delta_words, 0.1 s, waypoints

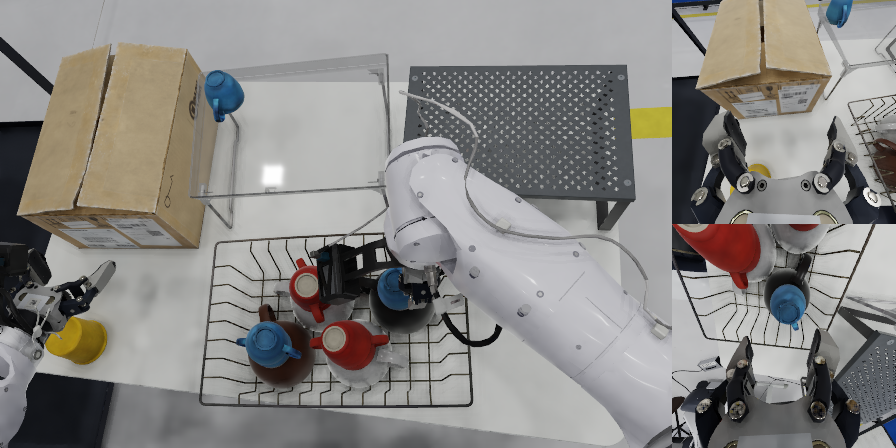R -31 727 213, -13 99 -2, -10 1 100, 70. L -510 701 258, 15 41 90, 99 -1 -16, 106. Camera 887, -17 91 37, 98 18 0

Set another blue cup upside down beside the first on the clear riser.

R left 16 up 5 away 7 tipaway 1 ccw 7 tipright 5 close 1 L left 3 down 4 near 3 tipaway 0 open 1
